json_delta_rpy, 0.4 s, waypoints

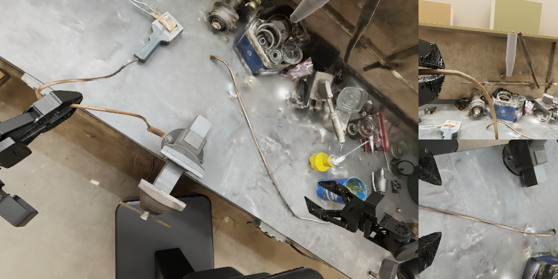R 230 -346 209, 46 34 -82, 59 -81 0, 69. L 457 314 389, 65 -75 -11, -15 2 -99, 7. Camera 311 219 905, 12 -31 -94, -4 -95 30

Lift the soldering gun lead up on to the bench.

{"right": {"position": {"x": 0.0, "y": 0.1, "z": 0.1}, "grip": 0.74}, "left": {"position": {"x": 81.0, "y": -93.1, "z": 3.7}, "rotation": {"roll": -1.6, "pitch": 3.6, "yaw": -2.0}, "grip": 0.00}}
